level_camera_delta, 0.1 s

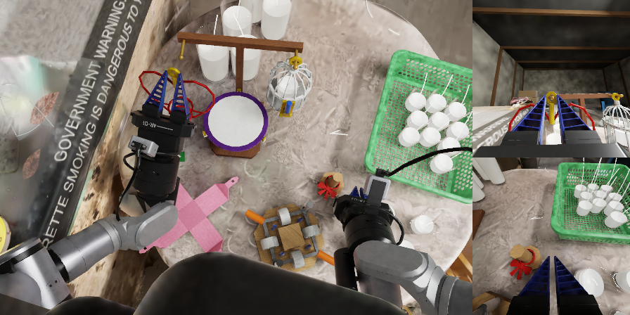R 287 857 207, 17 64 75, 98 0 -22, 11. L -121 623 368, 21 -61 77, 96 1 -26, 25. Camera 914, 0 95 32, 100 0 0

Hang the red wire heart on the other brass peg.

R500500500500500500499 L505500506504500499489
